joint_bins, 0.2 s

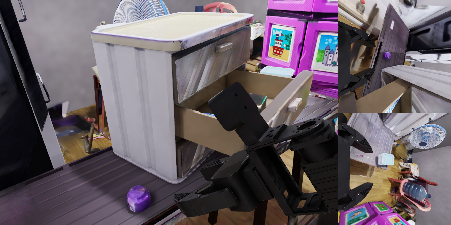R joints 57 -9 -44 -159 -25 46 33, 263 -338 208, 78 22 -58, 27 -96 -1, 94. L joints 93 22 38 -122 53 -12 -7, 95 533 120, 77 19 -61, 25 -97 0, 74. Camera -167 742 444, 74 -49 -46, -58 -81 -7

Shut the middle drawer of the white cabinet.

128 128 128 128 128 128 128 255 147 103 120 126 118 106 109 202
